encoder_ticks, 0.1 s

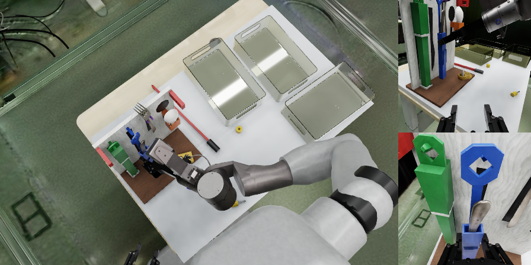R joints 14 34 -64 -117 49 23 -55, 402 -29 181, 82 25 -52, 29 -96 0, 30. L joints 42 42 15 -95 -29 -38 -39, 206 133 132, 51 -86 -8, -85 -51 13, 43. Camera 109 34 1206, 23 -20 -95, -64 -77 0
2203,2438,1323,717,2607,2308,1423,30,2525,2526,2222,966,1719,1611,1602,43

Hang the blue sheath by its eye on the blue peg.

2207,2436,1325,721,2610,2308,1427,0,2525,2526,2222,966,1719,1611,1602,44
